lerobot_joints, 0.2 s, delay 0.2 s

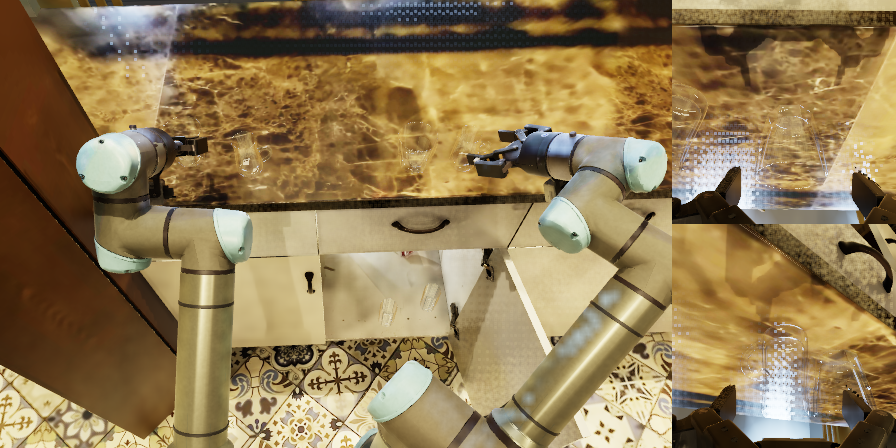R joints 45 -83 47 -65 -37 -76, 595 -309 87, 64 48 -60, -60 80 1, 87. L joints 84 -88 53 -102 -86 -3, 616 285 107, 72 0 -70, 0 100 0, 87. Camera -41 -1 860, 52 -2 -85, -4 -100 -1
{"right_j1.pos": 44.6, "right_j2.pos": -83.4, "right_j3.pos": 47.2, "right_j4.pos": -64.8, "right_j5.pos": -37.4, "right_j6.pos": -75.8, "right_grip.pos": 99, "left_j1.pos": 83.7, "left_j2.pos": -87.7, "left_j3.pos": 53.3, "left_j4.pos": -101.9, "left_j5.pos": -86.1, "left_j6.pos": -3.4, "left_grip.pos": 100}

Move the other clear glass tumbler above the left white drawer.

{"right_j1.pos": 44.3, "right_j2.pos": -85.0, "right_j3.pos": 49.7, "right_j4.pos": -67.1, "right_j5.pos": -37.8, "right_j6.pos": -74.3, "right_grip.pos": 100, "left_j1.pos": 83.8, "left_j2.pos": -87.5, "left_j3.pos": 53.7, "left_j4.pos": -102.5, "left_j5.pos": -86.1, "left_j6.pos": -3.3, "left_grip.pos": 100}
